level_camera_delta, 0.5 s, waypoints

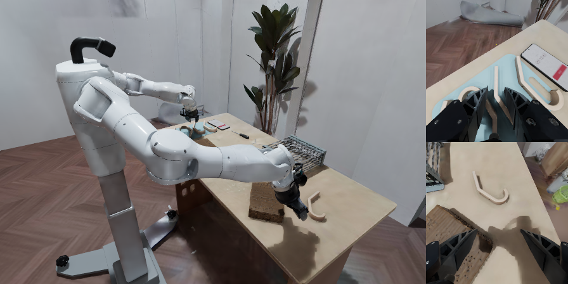R 285 617 613, 43 89 17, 36 0 -93, 88. L -130 628 1406, 5 85 53, 100 0 -8, 32. Camera 688, 0 49 87, 100 0 0

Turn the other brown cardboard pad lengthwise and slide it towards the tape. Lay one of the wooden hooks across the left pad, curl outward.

R515499471500508500501 L501500500500500500501
